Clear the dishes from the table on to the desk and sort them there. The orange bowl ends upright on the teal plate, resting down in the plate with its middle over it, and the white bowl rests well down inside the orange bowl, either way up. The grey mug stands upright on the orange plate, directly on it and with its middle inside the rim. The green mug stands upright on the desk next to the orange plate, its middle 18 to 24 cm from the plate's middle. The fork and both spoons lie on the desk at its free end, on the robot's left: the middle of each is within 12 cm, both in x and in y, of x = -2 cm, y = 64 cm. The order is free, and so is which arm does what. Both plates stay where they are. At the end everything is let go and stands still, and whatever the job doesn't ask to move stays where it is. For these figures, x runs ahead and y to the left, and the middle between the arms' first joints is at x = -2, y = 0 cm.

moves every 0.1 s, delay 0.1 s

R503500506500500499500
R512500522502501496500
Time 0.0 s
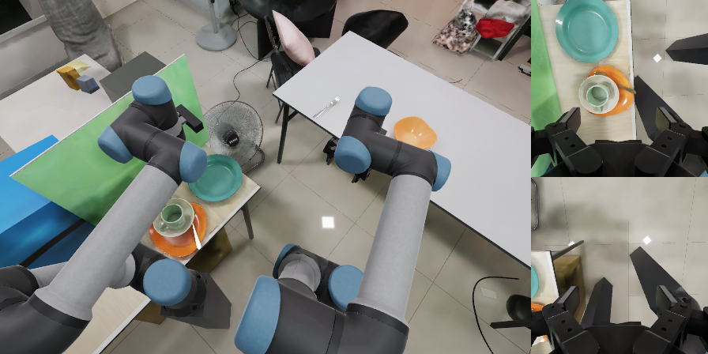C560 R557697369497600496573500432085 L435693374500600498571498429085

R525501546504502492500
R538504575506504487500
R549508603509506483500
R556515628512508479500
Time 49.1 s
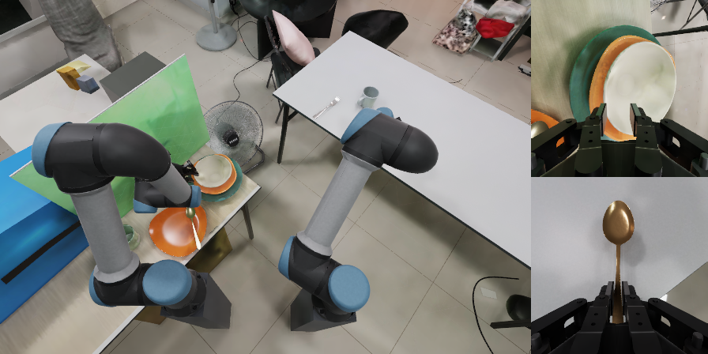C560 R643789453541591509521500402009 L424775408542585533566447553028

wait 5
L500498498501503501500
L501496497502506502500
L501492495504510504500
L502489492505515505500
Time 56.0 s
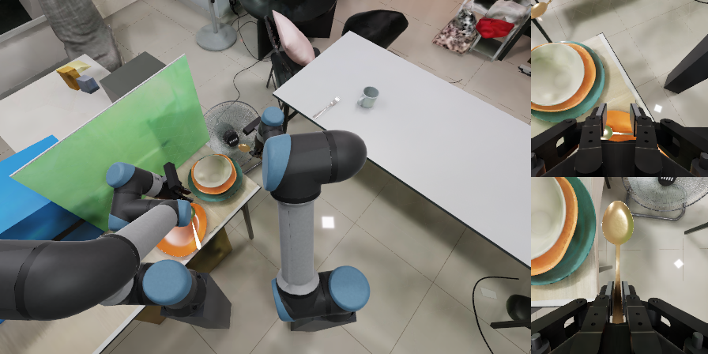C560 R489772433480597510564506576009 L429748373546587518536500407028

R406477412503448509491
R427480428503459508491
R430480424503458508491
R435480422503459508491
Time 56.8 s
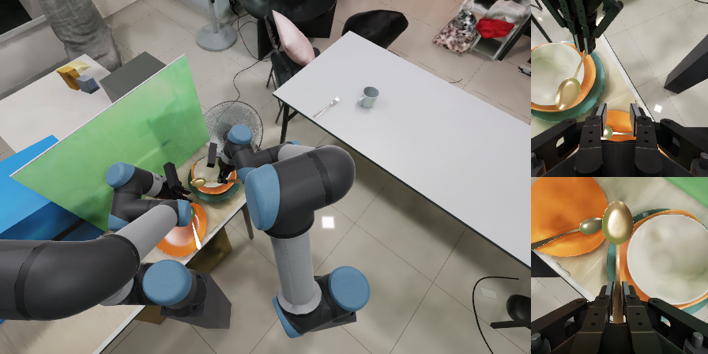C560 R450763394465593492492506599009 L429748373546587518536500407028

R462484435503470508491
R471487448503476507491
R480489462502483505491
R487492476502489503491
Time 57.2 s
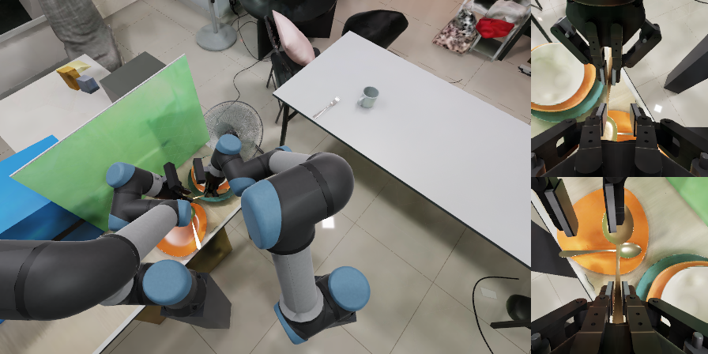C560 R441760380462591485468502595009 L429748373546587518536500407028

R492494486501494502491
R496495493501497501491
R497496497
R498497498
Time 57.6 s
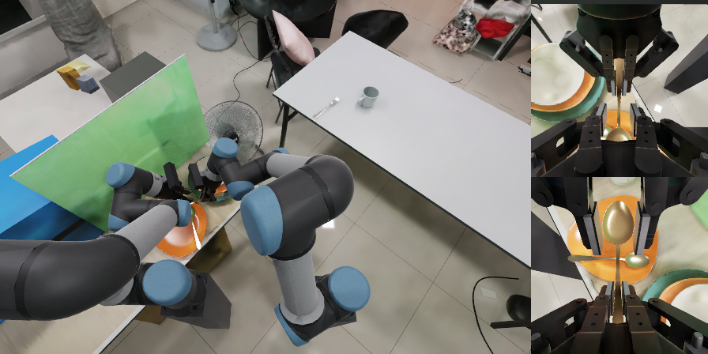C560 R439759377461591484464501593009 L429748373546587518536500407028

R499497499
R499497499
R499497500
R499497500
R498490500
R498484501
R497479501
R497475501
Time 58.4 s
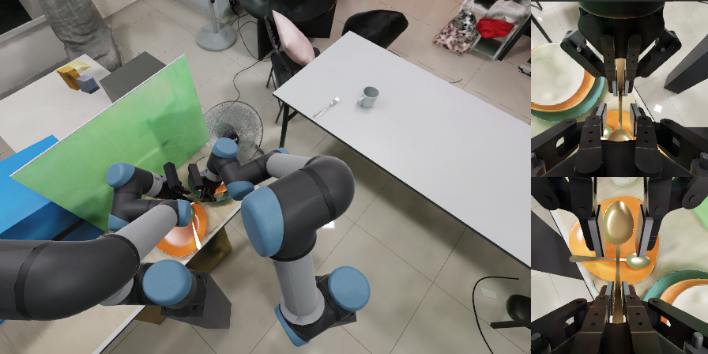C560 R439758376461591483464502593009 L429748373546587518536500407028

R497473502
R497472502
R497472502
R497473502
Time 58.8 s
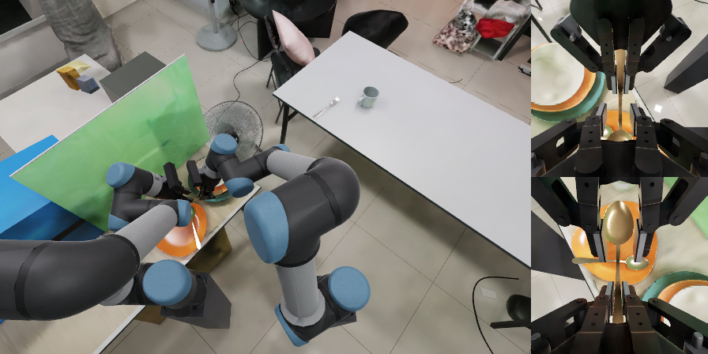C560 R439753376462591483463502593009 L429748373546587518536500407028

R498477501
R498483501
R498487501
R498491501
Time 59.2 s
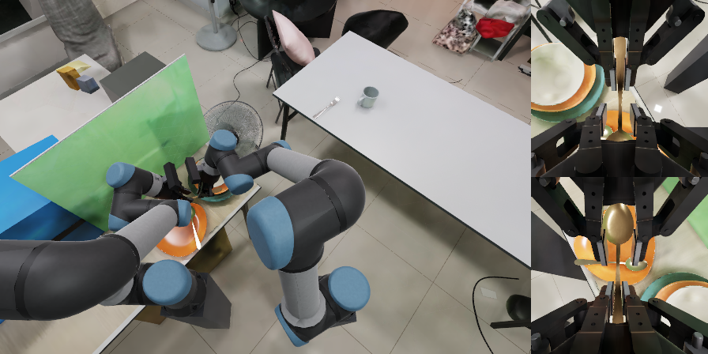C560 R439749376462591483463502593009 L429748373546587518536500407028

R498493501
R498494501 L500500500500500500472
R498495501 L500500500500500500472
R498495501 L500500500500500500472
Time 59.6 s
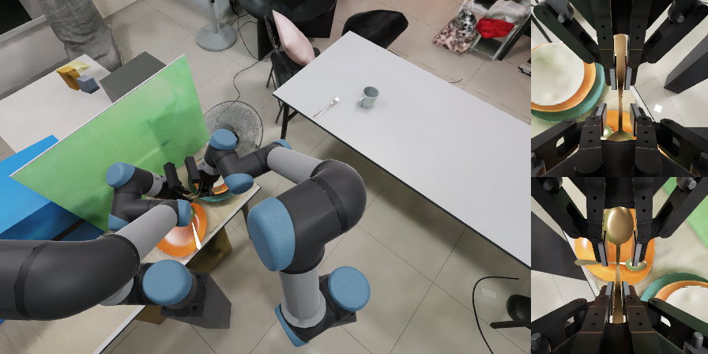C560 R439748376461591483463502593009 L429748373546587518536500407028

R498495501
R498496501 L500500500500500500482
R498496501 L500500500500500500495
R498497501 L500500500500500500494
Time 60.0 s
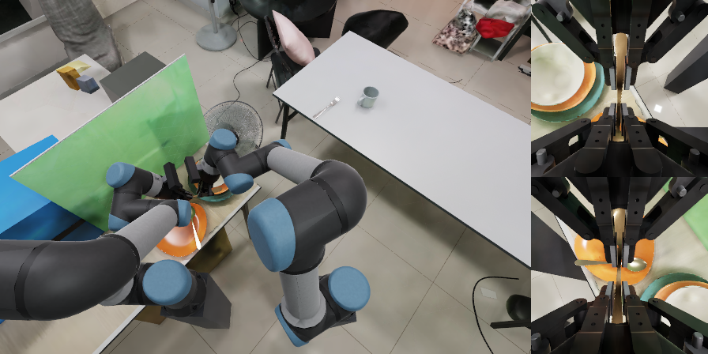C560 R439748376461591483463501593009 L429748373546587518536500407006

R498497501 L500501500500500500494
R498497501
R498497501
R498497501
R498497501
R498496501501499501519
R498496501501499501519
R499496501501499501519
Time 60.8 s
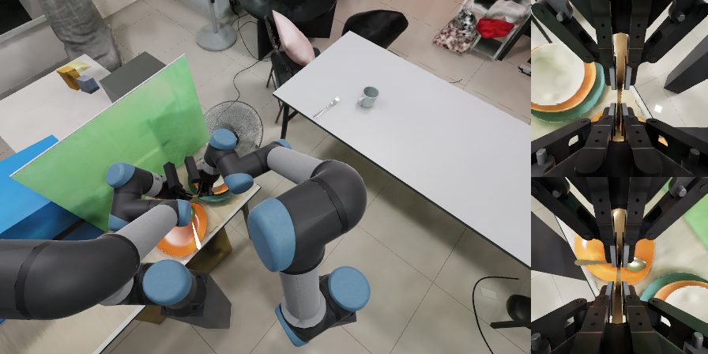C560 R439748377461591484463501593009 L429748373547587518536500407006

R499495501500500501519
R500491502500500501511
R501489502
R502486503
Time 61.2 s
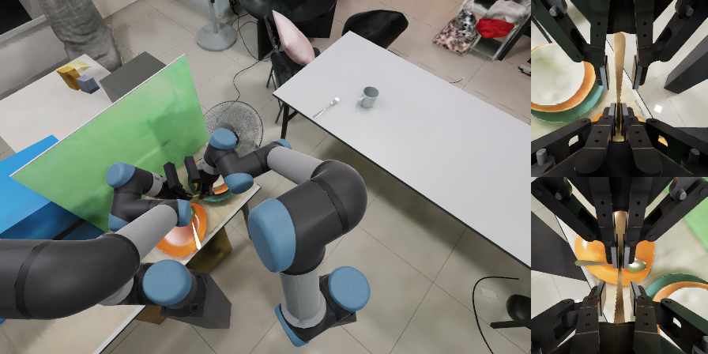C560 R439747376461591483463501593028 L429748373547587518536500407006

R502485503
R502485503
R502486503
R502488503
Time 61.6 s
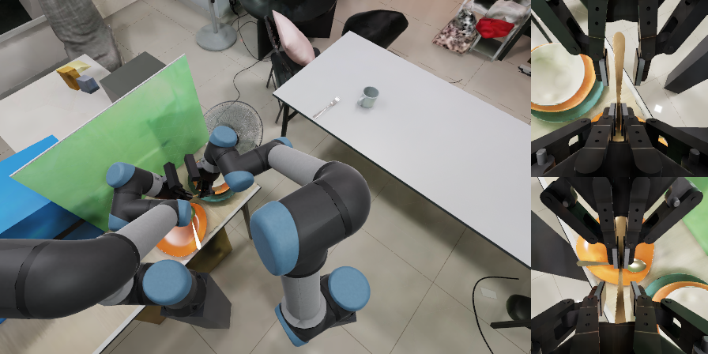C560 R439744376461591483463501593028 L429748373547587518536500407006

R502489503
R502490504
R502490504
R502491504
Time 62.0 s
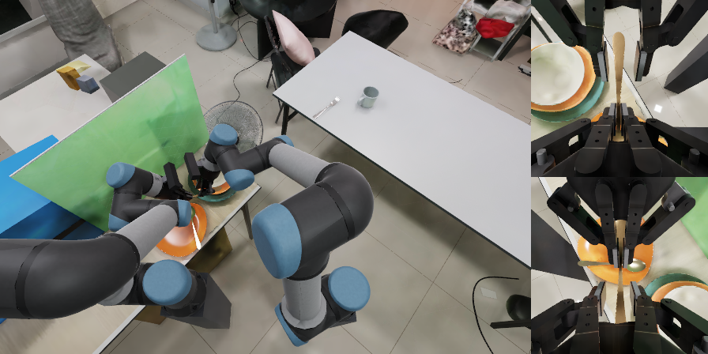C560 R440742377461591483463501593028 L429748373546587518536500407006

R501491503
R501491503
R501492503
R501492503
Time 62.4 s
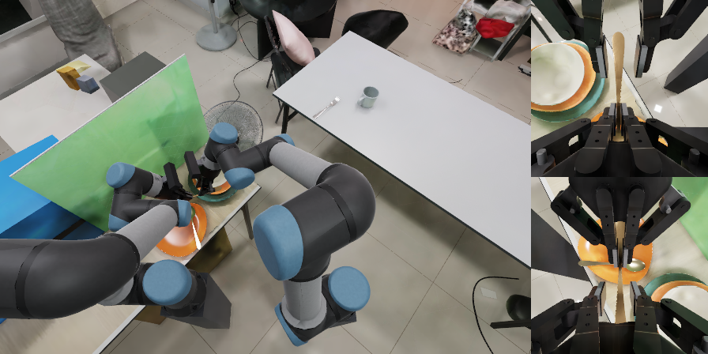C560 R440741377461590483463501593028 L429748373546587518536500407005

R501493503
R501493503
R501493503
R501493503
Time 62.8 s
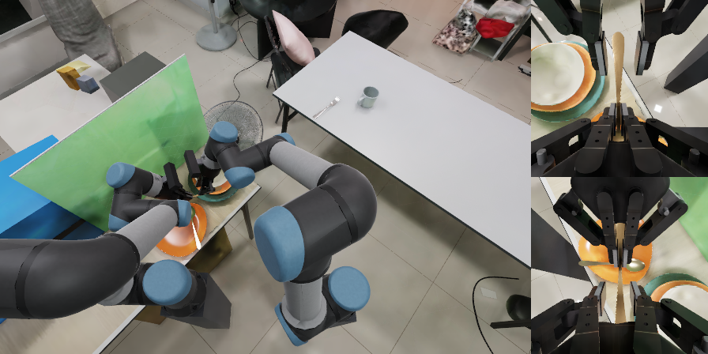C560 R440740377461590483463501593028 L429748373546587518536500407005

R501493503
R501493503
R501493503
R501493503
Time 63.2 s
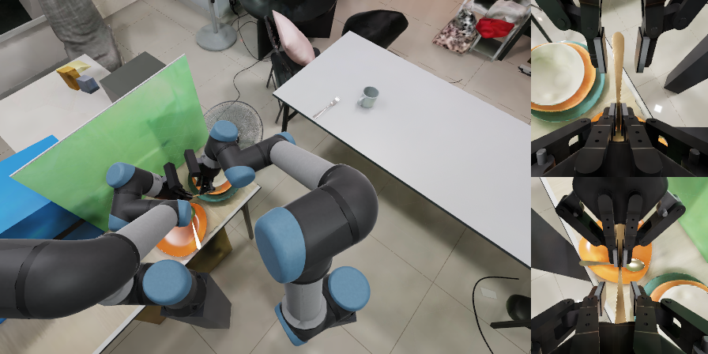C560 R440739377461590483463501593028 L429748373546587518536500407005

R501494503
R501495503
R501496503
R501496502
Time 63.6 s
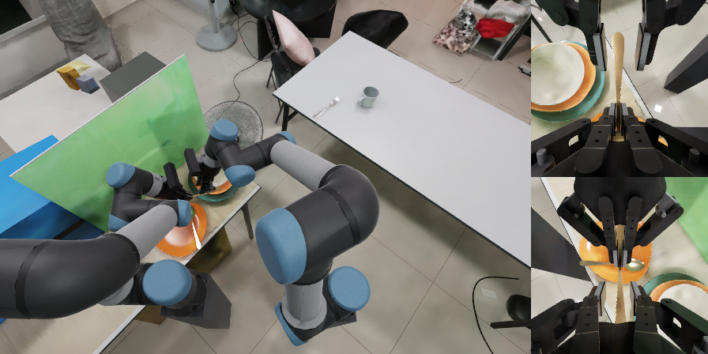C560 R441738377461590483463501593028 L429748373546587518536500407005

R500497502
R500498502
hold
hold
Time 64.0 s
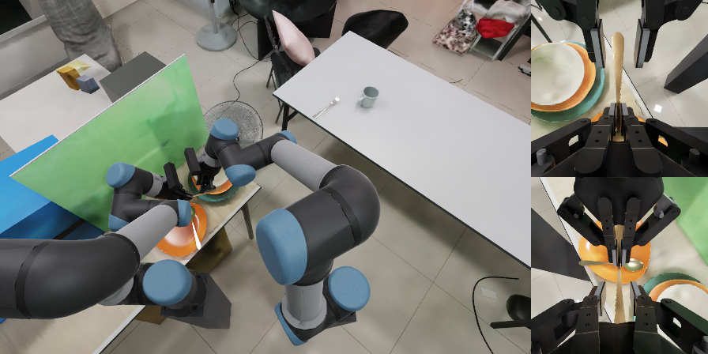C560 R441737378461590483463501593028 L429748373546587518536500407005

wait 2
R500500502500501499500
R501501509500503499500
R502503520500507497500
R504505533499512496500
R507508548499517494500
R510511563498522493500
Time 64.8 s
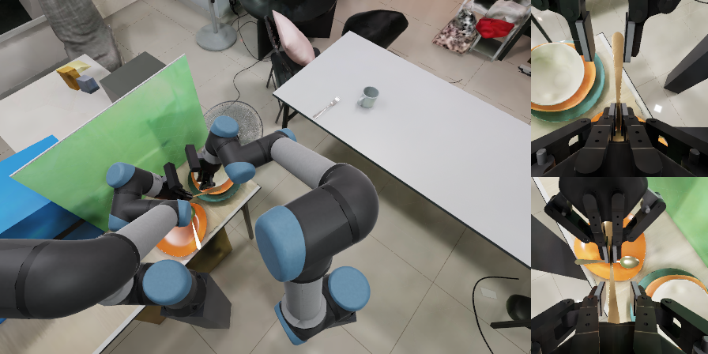C560 R441737382461591485468501595028 L429748373546587518536500407005

R514514578498527492500
R519518590498532491500
R525521602497537490500
R532524612497542490500
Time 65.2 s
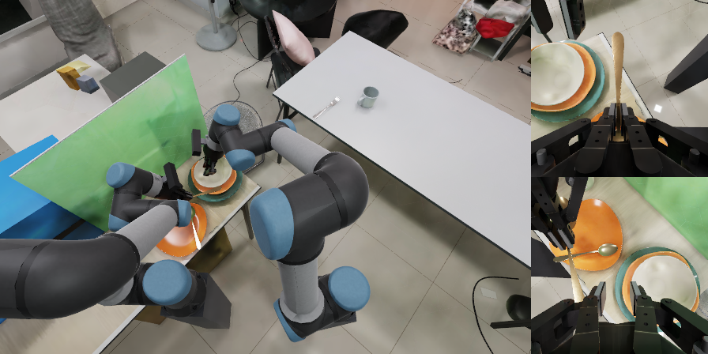C560 R445739399465593492489504599028 L429748373546587518536500407005

R539528620498546490500
R533523593498536492500
R539526597499538492500
R547529602499541492500
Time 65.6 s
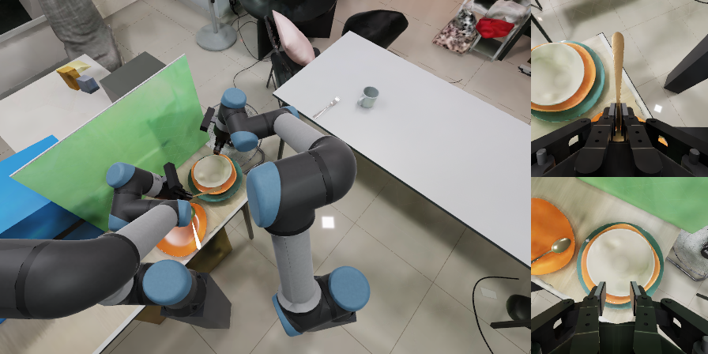C560 R455745428471596502527506596028 L429748373546587518536500407005

R558534614499547492500
R549528592500539494500
R558532597500542494500
R567535600501545494500
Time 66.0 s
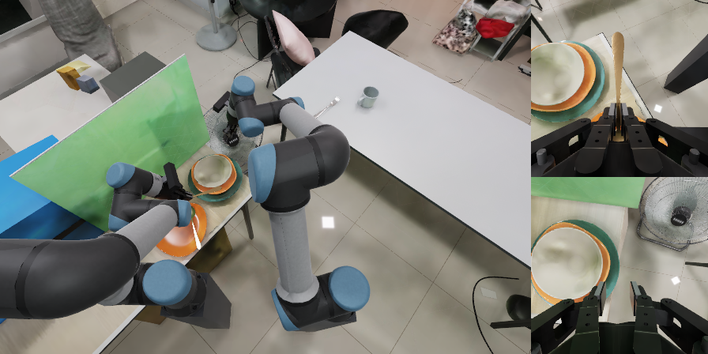C560 R466750449478597509555505583028 L429748373546587518536500407005

R580541609502551494500
R566534586502541495500
R575538588502545495500
R583541587503547496500
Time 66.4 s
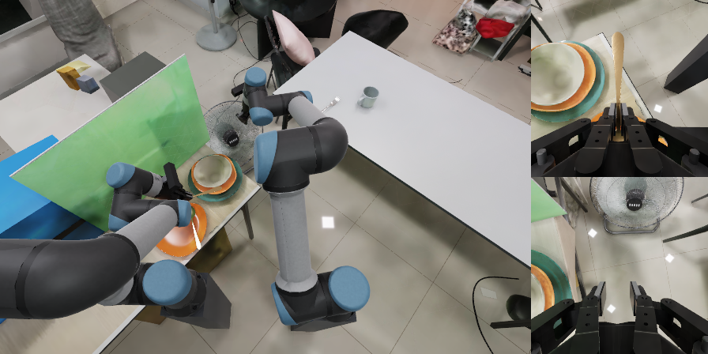C560 R483758472488598517582501557028 L429748373546587518536500407005

R567534568503538497500
R578538571504542497500
R587541571505544497500
R600545574506549497500
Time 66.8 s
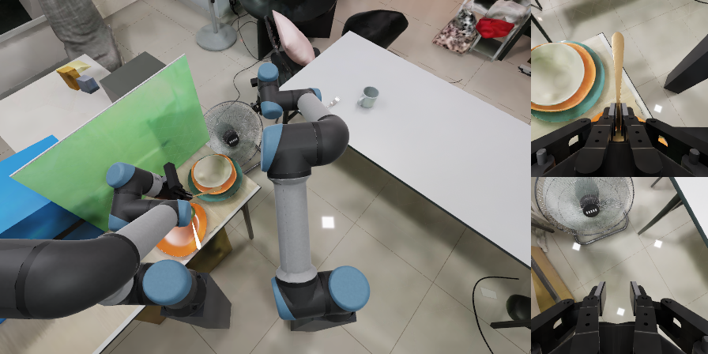C560 R501766490497598522597497526028 L429748373546587518536500407005

R581537558505539498500
R587539555506541498500
R590540551507541498500
R597543550508544498500
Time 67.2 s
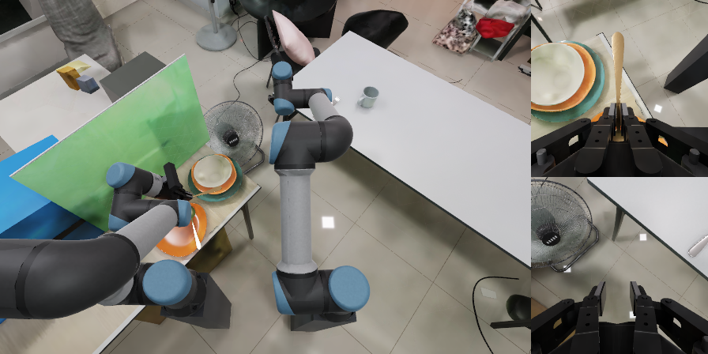C560 R523774505508596526599495489028 L429748373546587518536500407005

R602545547509545498500
R601544541510544498500
R596542534510541498500
R587539527510537499500
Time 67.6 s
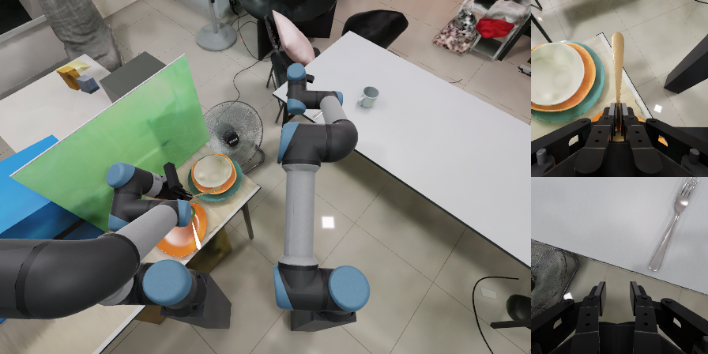C560 R547783516519594528589495454028 L429748373546587518536500407005

R577535521509532499500
R565530515507527499500
R552525510506522499500
R537520506504516499500
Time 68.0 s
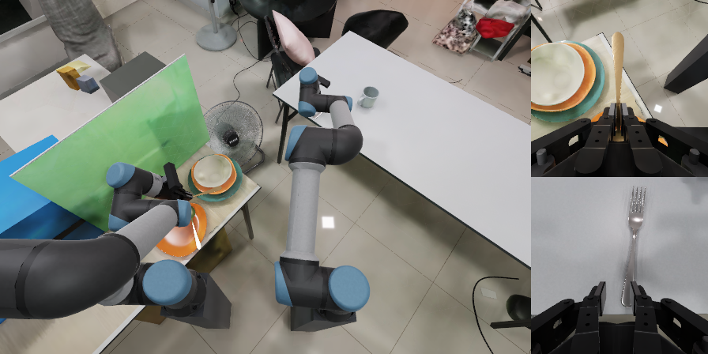C560 R566791522528592528572499431028 L429748373546587518536500407005

R524515503502510499500
R514511501501506500500
R507508500
R503507499
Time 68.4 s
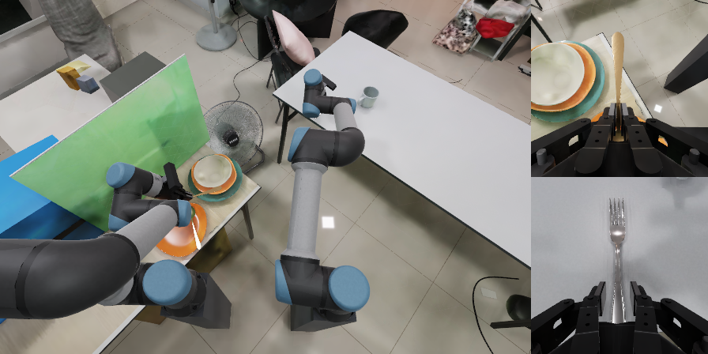C560 R574793523532591528565501424028 L429748373546587518536500407005

R502507498
R501507498
R500507498
R500507498
R500507498
R500506498
R500506498
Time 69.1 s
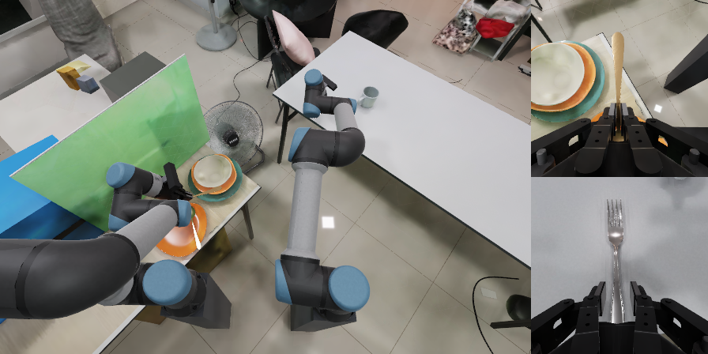C560 R574794523532591528564501423028 L429748373546587518536500407005

R500504499
R500503499
R500502499
R500502499
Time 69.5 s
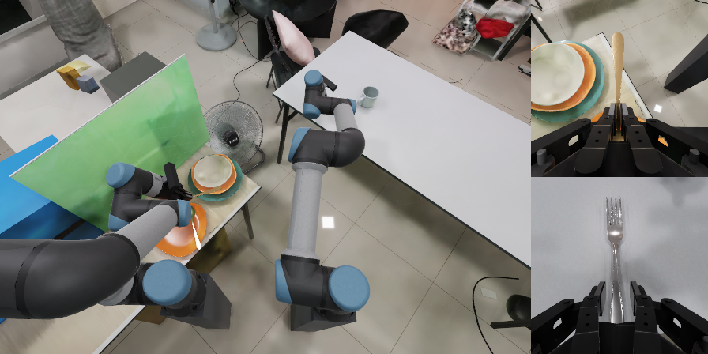C560 R574795523532591527564500423028 L429748373546587518536500407005

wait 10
L498500500500499500494
L491501501500496500494
L480503503500493500494
L467506503500488500494
L452509503500483500494
L437512501500478500494
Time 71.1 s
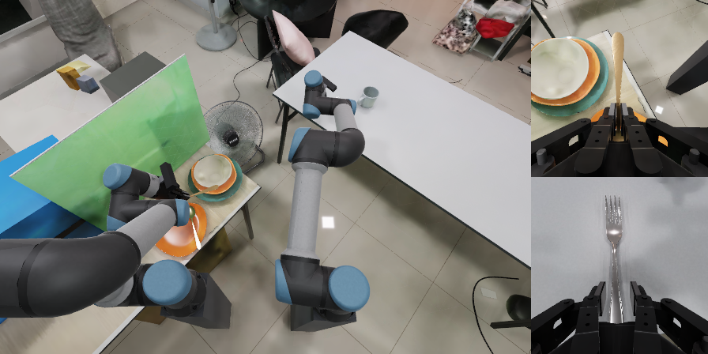C560 R574795522532591527564500423028 L424749374545587521542500409005

L423515497500473500494
L410518491500468500494
L398521482500464500494
L389524471499461500494
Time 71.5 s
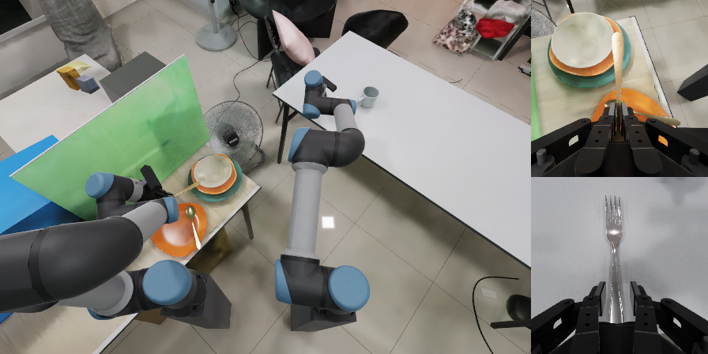C560 R574795522532591527564500423028 L405752374539587531562500422005

L383527457499459500494
L381529443499456500494
L409523451500466500494
L410525439500465500494
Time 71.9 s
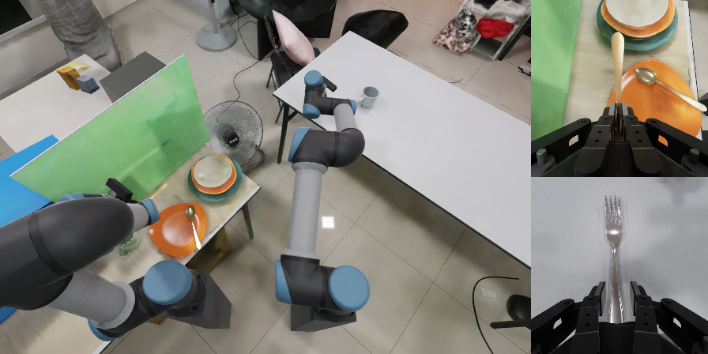C560 R574795522532591527564500423028 L377758365526587542585500447005

L412527426500463500494
L409531409500459500494
L429525424500467500494
L433527412500466500494
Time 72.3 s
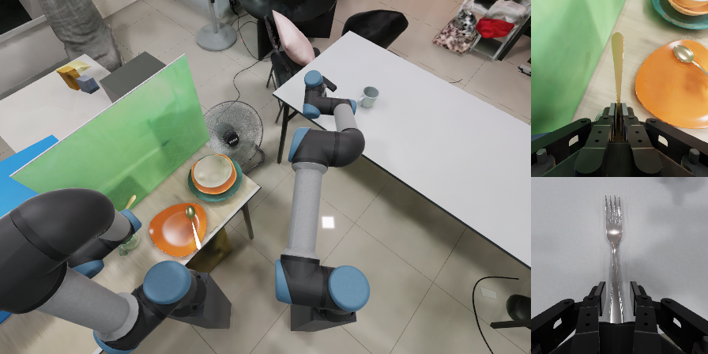C560 R574795522532591527564500423028 L358764351514587548596500471005

L439529402500465500494
L443532387500461499494
L458526408500469499494
L465527401500468499494
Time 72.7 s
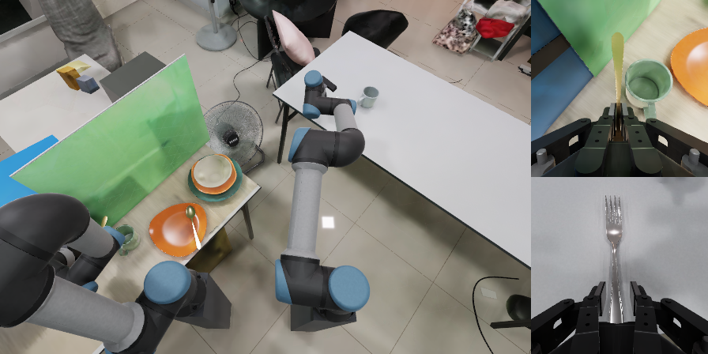C560 R574795522532591527564500423028 L342770329500586550600501500005

L474527398500468500494
L480529391500467500494
L487529388500466500494
L495528392500468500494
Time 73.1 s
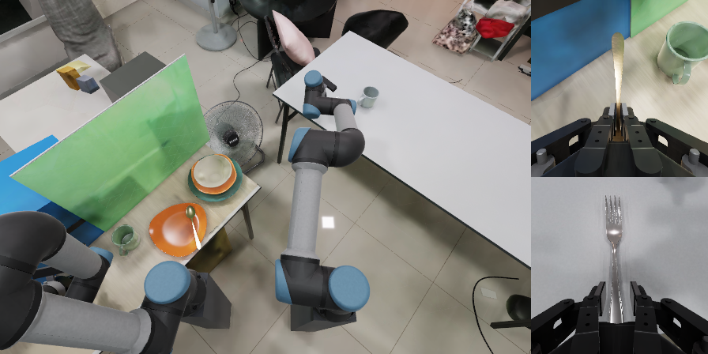C560 R574795522532591527564500423028 L333776305487586549597500526005

L502526402500471499494
L506523416500475499494
L508519433500480499494
L508514451500485499494
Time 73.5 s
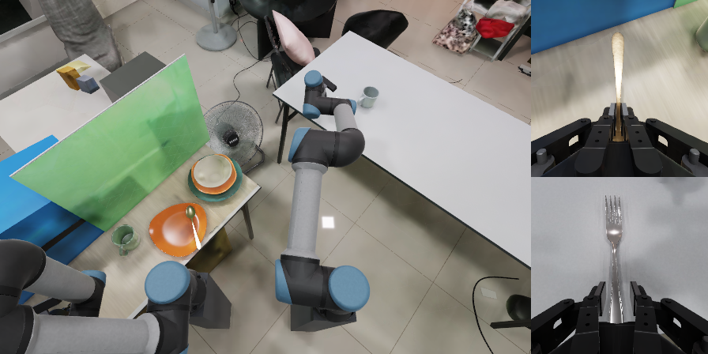C560 R574795522532591527564500423028 L332782281475586544587500549005

L506510469499490500494
L504506482499494500494
L503504491500497500494
L502503495
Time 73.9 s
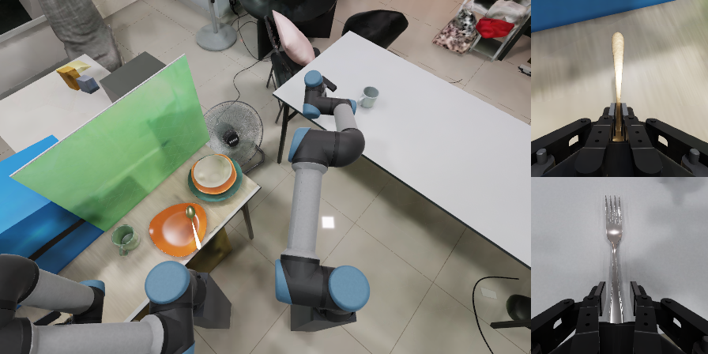C560 R574795522532591527564500423028 L332785272471586541582501557005

L502502497
L502502499
L502502499
L502502500
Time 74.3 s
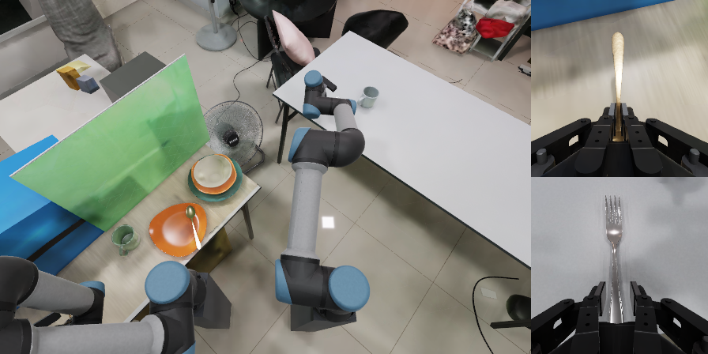C560 R574795522532591527564500423028 L333785271471586541582500558005

L502502500
L502502500
L502502499
L502502500
L502502500
L501502500
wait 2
R500502501 L501506500
R501504502500499500500 L501511500
R501507502 L501516500
R501509502500498500500 L500520499
R502511502 L500522499
R502512503500498500500 L500523499
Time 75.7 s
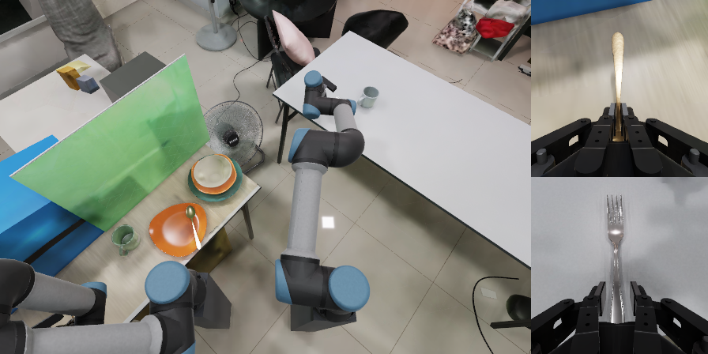C560 R574796523532591527565500424028 L333789271471586541582500558005

R503512503 L500523500
R503512503500498500500 L500523500
R503511502 L500523500
R503510501 L500523500
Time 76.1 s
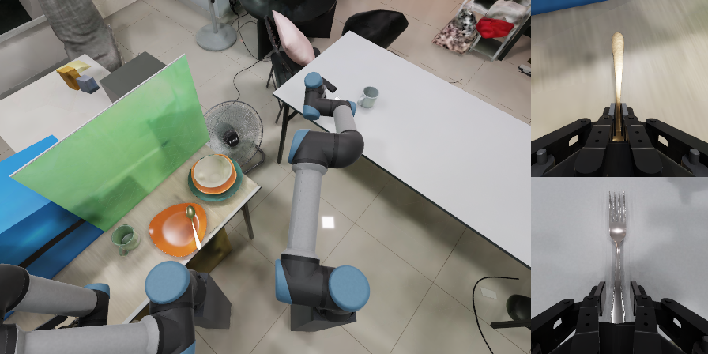C560 R574798524531591528566500425028 L333794271471586541582500558005

R502509501 L500522500
R502509501 L500521500
R502508500 L500519500
R502508500 L500517500
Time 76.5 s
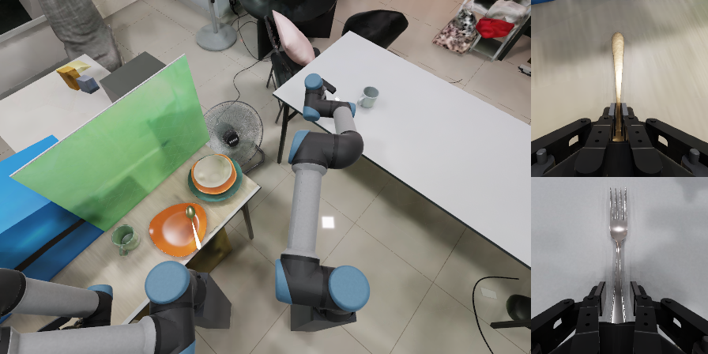C560 R574800524531591528567500425028 L333799271471586541582500558005

R502506500 L500512500
R502505500 L500508500
R502504500500500500494 L500505500
R502503500500500500494 L500503500
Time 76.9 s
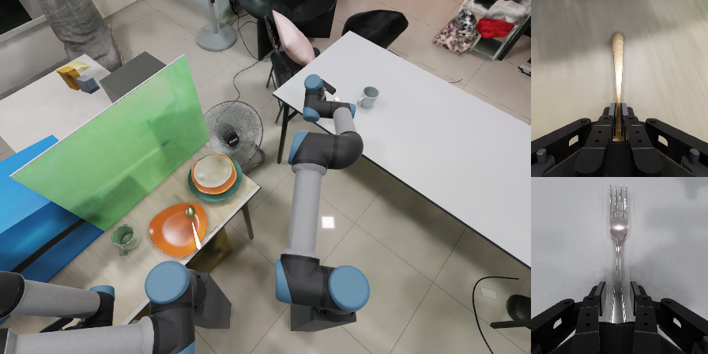C560 R574801524531591528567500425028 L333802271471586541582500558005

R502502500500500500488
R502501500500500500488
R501501500500500500493
R501500500500500500494
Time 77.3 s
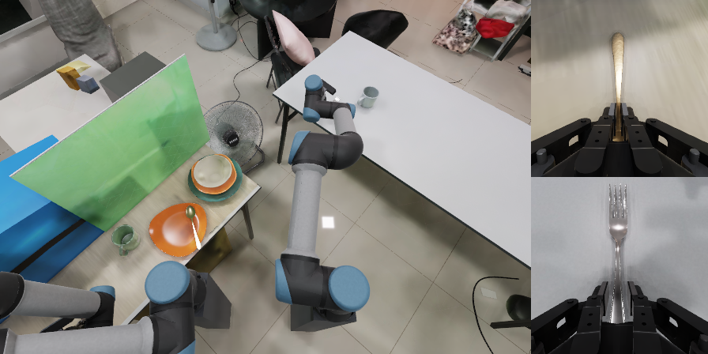C560 R575802524531591528567500426020 L333803271471586541582500558005

hold
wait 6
R499500500500500500494
R499500500500500500494
R499500500500500500484 L500499500499500500516
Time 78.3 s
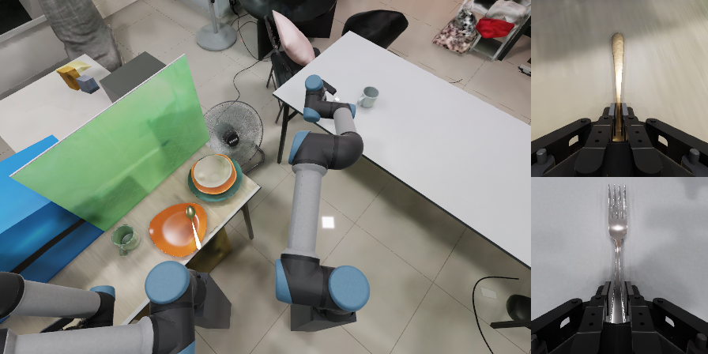C560 R575802524531591528567500426016 L333803271471586541582500558005

R499500500500500500484 L500499500499500500516
R500500500500500500487 L500499500500500500516
R500500500500500500487 L500499500500500500516
R500500500500500500487 L500499500500500500511
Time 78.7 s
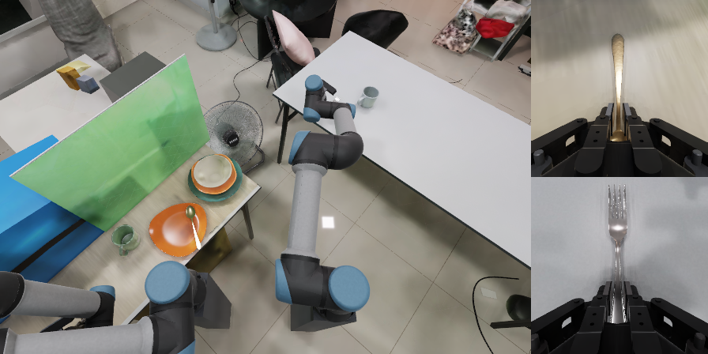C560 R575802524531591528567500425013 L333803271471587541582500558016

hold
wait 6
R500488500 L500490500
R500475500 L500481500
R500463500 L501474500500500500506
